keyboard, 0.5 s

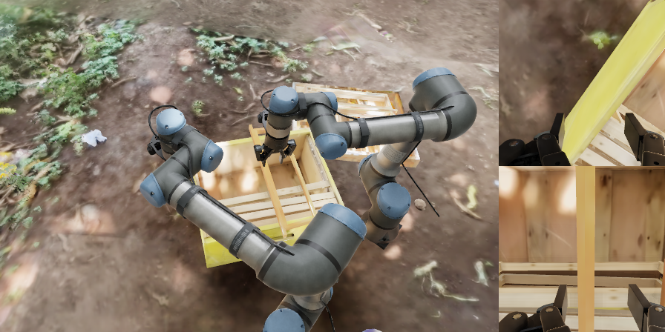R 79 1015 804, -6 100 5, 97 5 24, 56. L -218 1000 698, -5 100 5, 67 0 74, 57. Camera 1349, 0 79 61, 100 0 0

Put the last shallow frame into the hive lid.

R> a11 f49 s4 l1 L> x1
